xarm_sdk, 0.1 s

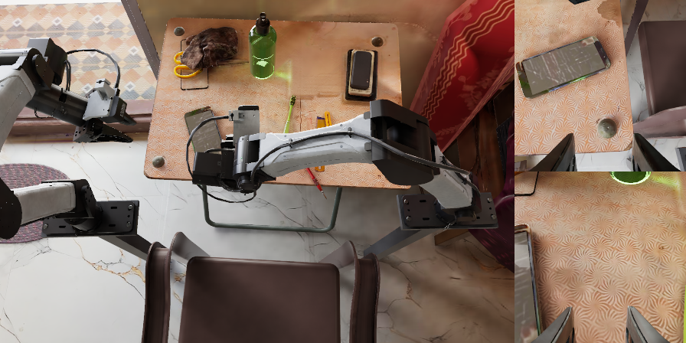R 163 45 68, 76 2 -65, 4 -100 1, 35. L 147 285 152, -7 -70 -71, -100 9 0, 37. Camera -219 15 886, 34 1 -94, -2 -100 -2
right.set_servo_cartesian([163.5, 45.2, 68.1, 179.4, -49.4, 2.6])
right.set_gripper_position(301)
left.set_servo_cartesian([147.5, 284.6, 151.7, 179.6, -44.8, -95.1])
left.set_gripper_position(317)

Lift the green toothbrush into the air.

right.set_servo_cartesian([155.7, -7.9, 71.2, 178.1, -50.2, -4.2])
right.set_gripper_position(295)
left.set_servo_cartesian([147.6, 284.8, 151.7, 179.6, -44.8, -95.0])
left.set_gripper_position(308)
